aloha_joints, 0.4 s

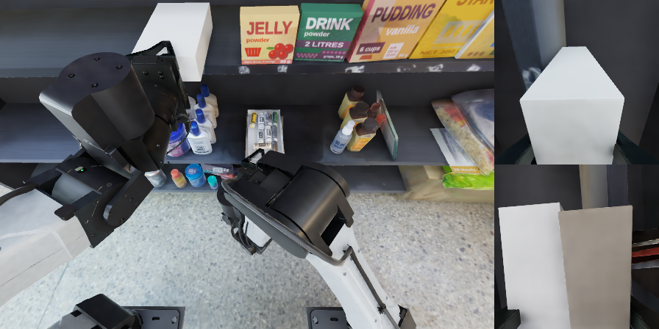R joints 48 138 45 86 68 100, 384 -36 37, 94 -34 -5, -3 7 -100, 60. L joints -26 67 45 21 -27 -91, 382 125 330, 100 1 -1, 1 1 100, 44. Camera 55 -3 541, 53 0 -85, 0 -100 0
[-0.458, 1.161, 0.784, 0.373, -0.468, -1.582, 0.45, 0.842, 2.405, 0.788, 1.495, 1.183, 1.739, 0.61]

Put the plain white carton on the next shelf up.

[-0.456, 1.163, 0.784, 0.357, -0.463, -1.577, 0.00, 0.846, 2.425, 0.780, 1.496, 1.193, 1.745, 0.58]
